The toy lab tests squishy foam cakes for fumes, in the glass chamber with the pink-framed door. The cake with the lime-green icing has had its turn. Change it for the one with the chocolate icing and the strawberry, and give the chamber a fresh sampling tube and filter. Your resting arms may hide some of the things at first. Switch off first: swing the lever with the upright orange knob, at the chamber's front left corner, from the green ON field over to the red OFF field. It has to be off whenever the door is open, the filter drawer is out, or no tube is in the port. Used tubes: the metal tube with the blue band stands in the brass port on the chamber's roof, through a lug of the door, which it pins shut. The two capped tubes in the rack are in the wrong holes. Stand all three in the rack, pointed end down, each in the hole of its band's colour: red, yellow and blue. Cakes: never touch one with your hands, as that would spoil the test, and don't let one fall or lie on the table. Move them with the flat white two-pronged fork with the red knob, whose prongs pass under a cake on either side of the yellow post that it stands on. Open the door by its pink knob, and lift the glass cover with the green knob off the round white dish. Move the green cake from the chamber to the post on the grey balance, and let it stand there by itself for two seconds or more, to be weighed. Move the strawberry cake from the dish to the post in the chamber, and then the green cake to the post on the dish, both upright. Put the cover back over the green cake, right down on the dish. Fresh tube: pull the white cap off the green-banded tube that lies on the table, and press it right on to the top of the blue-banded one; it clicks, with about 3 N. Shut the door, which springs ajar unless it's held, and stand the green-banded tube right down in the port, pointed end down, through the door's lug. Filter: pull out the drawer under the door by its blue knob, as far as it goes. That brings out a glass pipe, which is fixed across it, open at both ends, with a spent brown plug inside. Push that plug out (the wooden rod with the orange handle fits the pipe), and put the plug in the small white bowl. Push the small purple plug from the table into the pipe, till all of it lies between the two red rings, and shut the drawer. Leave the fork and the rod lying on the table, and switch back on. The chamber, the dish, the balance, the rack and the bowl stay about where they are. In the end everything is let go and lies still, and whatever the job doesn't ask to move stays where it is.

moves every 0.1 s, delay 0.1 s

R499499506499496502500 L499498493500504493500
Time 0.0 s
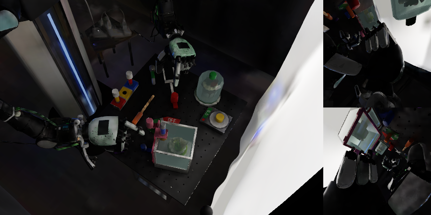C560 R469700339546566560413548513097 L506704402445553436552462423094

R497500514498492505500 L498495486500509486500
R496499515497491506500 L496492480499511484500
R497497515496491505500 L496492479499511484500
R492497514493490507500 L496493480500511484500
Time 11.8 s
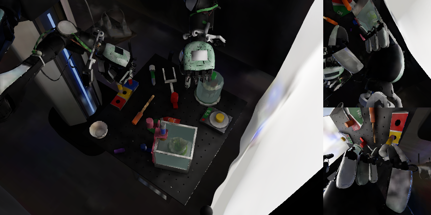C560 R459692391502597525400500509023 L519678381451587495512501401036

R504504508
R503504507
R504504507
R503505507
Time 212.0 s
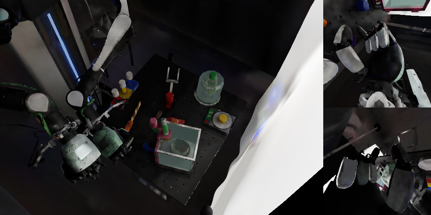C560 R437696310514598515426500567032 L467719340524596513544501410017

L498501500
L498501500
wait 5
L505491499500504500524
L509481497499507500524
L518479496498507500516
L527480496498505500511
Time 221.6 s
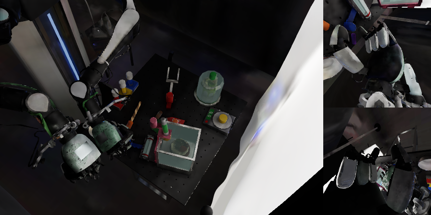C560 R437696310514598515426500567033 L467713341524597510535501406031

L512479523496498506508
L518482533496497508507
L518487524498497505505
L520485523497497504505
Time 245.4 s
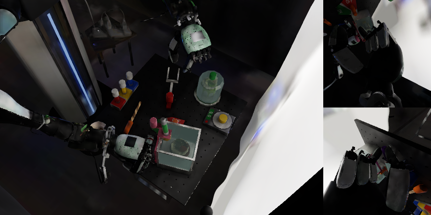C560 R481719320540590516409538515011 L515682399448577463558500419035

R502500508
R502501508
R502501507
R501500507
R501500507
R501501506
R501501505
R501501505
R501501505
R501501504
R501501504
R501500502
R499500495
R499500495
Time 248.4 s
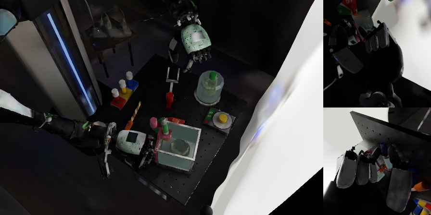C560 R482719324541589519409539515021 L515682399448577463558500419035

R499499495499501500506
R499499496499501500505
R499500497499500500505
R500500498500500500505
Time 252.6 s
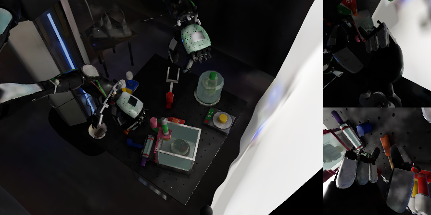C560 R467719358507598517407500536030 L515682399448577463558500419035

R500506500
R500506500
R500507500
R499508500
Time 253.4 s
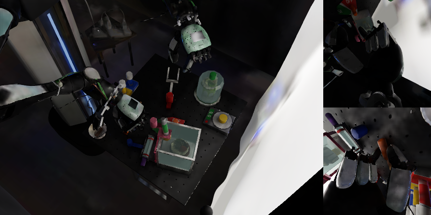C560 R467723358507598516407501537016 L515682399448577463558500419035

R499501500500500500488
R499501500500500501488
hold
hold
hold
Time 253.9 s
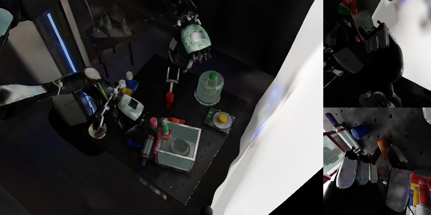C560 R467723358507598516407501537016 L515682399448577463558500419035

hold
R499487500
R499474500
R499466491499500497490
R500462480498499493490
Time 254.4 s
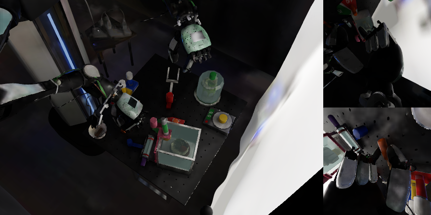C560 R466719359504598517407498537016 L515682399448577463558500419035

R494475467498499493490
R490485457497500492490
R487492454496500493490
R487495453495500495490
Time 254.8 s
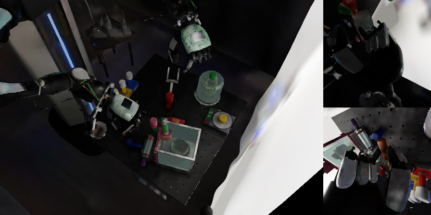C560 R465711349514597517406508534016 L515682399448577463558500419035

R490496452494499496490
R493496452495499495490
R496496452495500496490
R498496451494500497490
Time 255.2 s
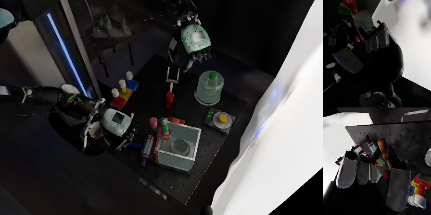C560 R462711335521596515407516533016 L515682399448577463558500419035

R501497454495500496490
R503498455496499496490
R505499455496499497490
R505498455495500498490
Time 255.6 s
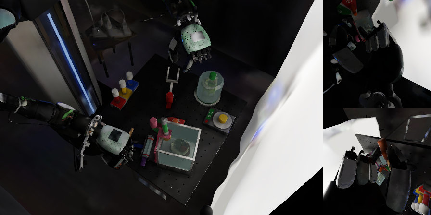C560 R463711320527595514407521531016 L515682399448577463558500419035

R506498456495500497490
R508499458496499496490
R508501459496498497490
R508501459496499497490
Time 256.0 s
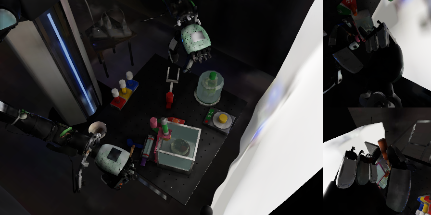C560 R465711304531594511408526530016 L515682399448577463558500419035

R508501459496499497490
R508502462496499497490
R506501474497499498490
R507508485497498496490
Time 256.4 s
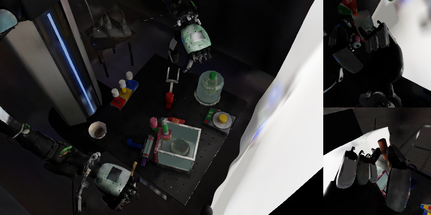C560 R468712290534593509409531529016 L515682399448577463558500419035

R509513490497498495490
R509517494498498496490
R508515496498498496490
R507511497498498497490
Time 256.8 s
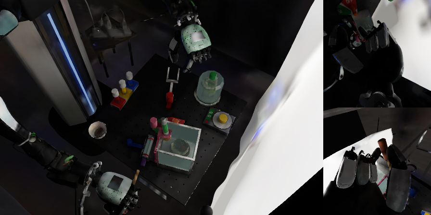C560 R470716285539592507411536528016 L515682399448577463558500419035

R506508497499498498490
R505505502
R504502505
R504500509
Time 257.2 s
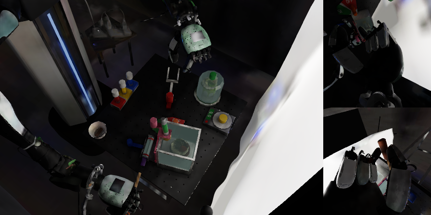C560 R471719284541591506411538526016 L515682399448577463558500419035

R504500509
R504499508
R504498505
R503498503
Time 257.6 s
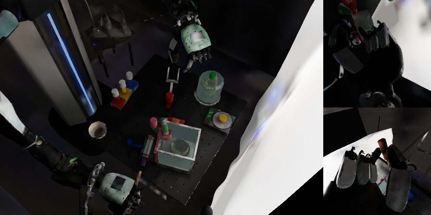C560 R472720286541591506411538526016 L515682399448577463558500419035

R502498502
R502498502
R502498502
R502498501
R501498500
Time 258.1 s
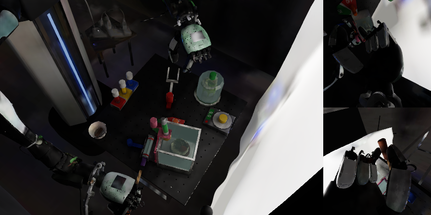C560 R472720286541591506411538526016 L515682399448577463558500419035

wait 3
R501500505
R502500510499499500490
R503500513
R503499511
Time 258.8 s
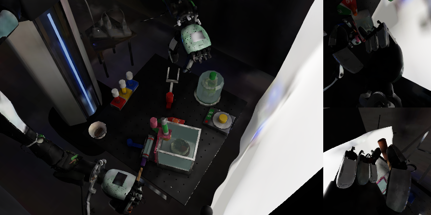C560 R473720289541591506411538524016 L515682399448577463558500419035

R502498509
R502499509
R502500511
R503499511
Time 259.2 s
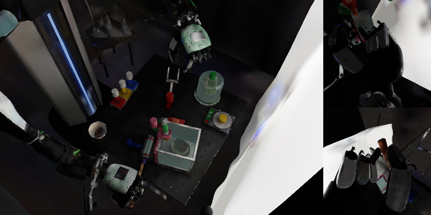C560 R474720293541591506411539524016 L515682399448577463558500419035

R503499513
R503499513
R503500513
R502500511
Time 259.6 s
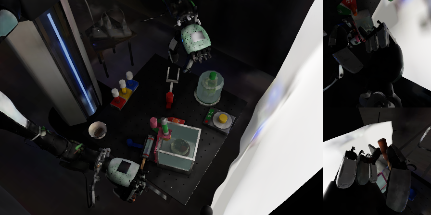C560 R476720298541591505411539524016 L515682399448577463558500419035

R502500509
R501500505
R501500505
R501500506
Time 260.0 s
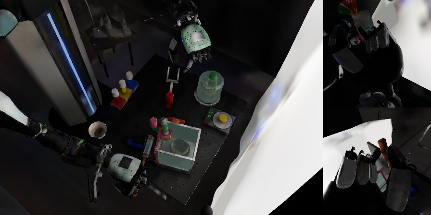C560 R476720301541591506411539524016 L515682399448577463558500419035

R502500508
R502500508
R501500505
R501501502
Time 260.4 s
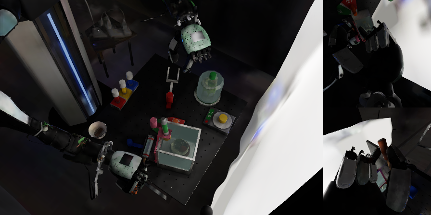C560 R477720303541591506411539524016 L515682399448577463558500419035

hold
hold
R497500490
R495500483
R495499483
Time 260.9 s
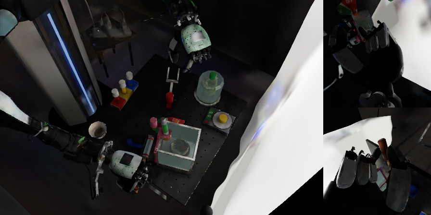C560 R477720303542591508411539524016 L515682399448577463558500419035

R494499482
R495500484
R495500484
R496499486
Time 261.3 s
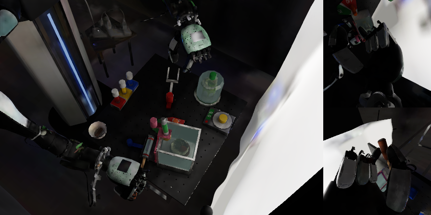C560 R476720298542591507411539524016 L515682399448577463558500419035

R496499489
R496500490
R496500489
R497499488
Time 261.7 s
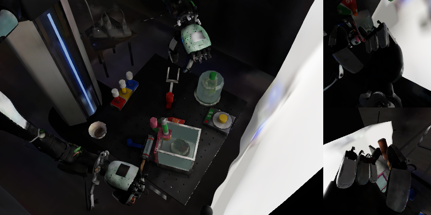C560 R475720295542591507411539524016 L515682399448577463558500419035

R498499491
R498500495
R498501498
R499501499
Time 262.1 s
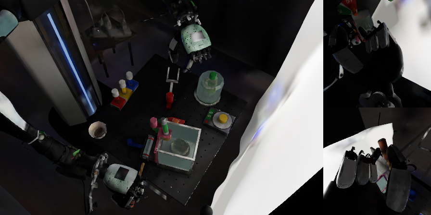C560 R474720293542591506411539524016 L515682399448577463558500419036

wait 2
R496484501500500502490
R494467503501500504490
R495466515501501504490
R495475524501501504490
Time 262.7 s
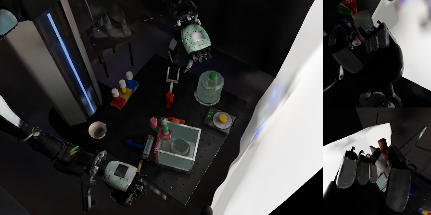C560 R473714294537593507409535524016 L515682399448577463558500419036

R495486535503501505490
R496494542504500506490
R498496544505499505490
R499496543504500505490
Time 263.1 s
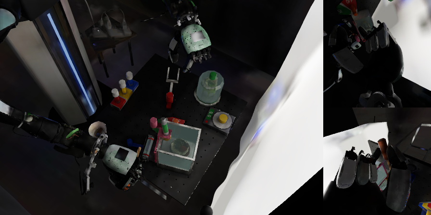C560 R471709306530595507407527526016 L515682399448577463558500419036

R500497528503500503490
R500498531505499502490
R498498535503500504490
R498497541503500505490
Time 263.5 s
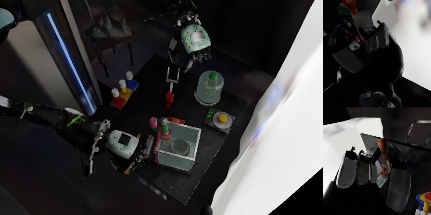C560 R470709317524597509406521527016 L515682399448577463558500419036

R501498532504499502490
R501500533504499502490
R498501535502500504490
R499501543504500505490
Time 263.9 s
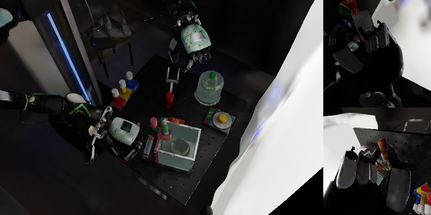C560 R469708328518598510405515528016 L515682399448577463558500419036

R501501534504499503490
R502501535504499502490
R499501536502499504490
R498501542502499505490
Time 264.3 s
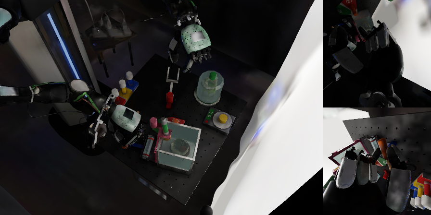C560 R468709339512598512405508529016 L515682399448577463558500419036

R501501533503499503490
R501508534503498502490
R499513532502499503490
R498515532502499504490
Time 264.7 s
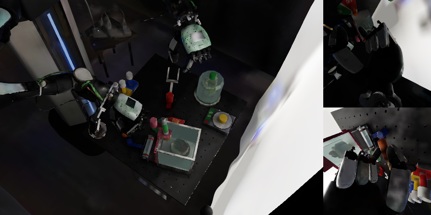C560 R468710351508599515404503529016 L515682399448577463558500419036

R499512526502498503490
R500514517
R500516509
R499517505
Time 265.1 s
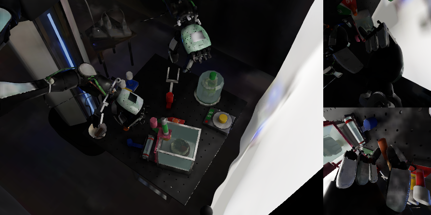C560 R467715358505598517404500528016 L515682399448577463558500419036

R499514503
R500511503
R500508503
R500507502
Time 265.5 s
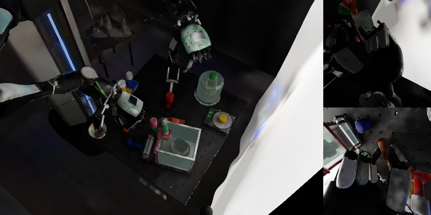C560 R467720359504598517404500528016 L515682399448577463558500419036

R500508502
R500508501
R500508501
R500505501
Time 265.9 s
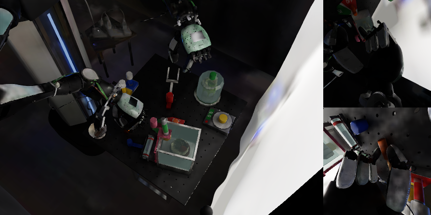C560 R467723359505599517404500528016 L515682399448577463558500419036

R500502501
R499502502
R499502502
R499502501
R499502501
hold
R499501501500501500526
R499501501500500500526
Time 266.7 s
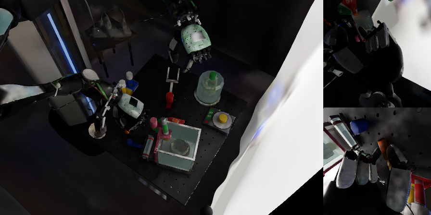C560 R467723359505599516404501528016 L515682399448577463558500419036

R499501500500500501518
R499501501501500501512
R499501501501500501508
R498501501501500501507
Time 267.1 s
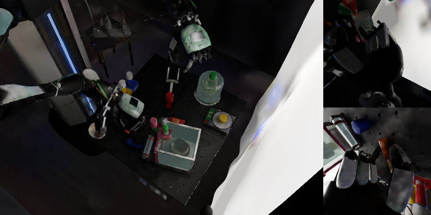C560 R468723359506599515404501528029 L515682399448577463558500419036

R498501501501500501506
R498501500500501500505
R500485498499494501505
R502469495499486503505
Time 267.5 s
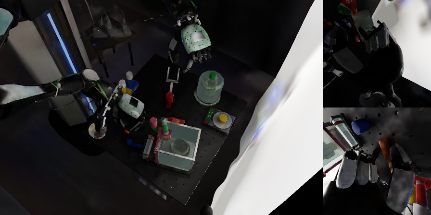C560 R467723359504599516404499527030 L515682399448577463558500419036

R504468491499483503505
R506473485497484501500
R503483485497484501500
R503488486497483500500
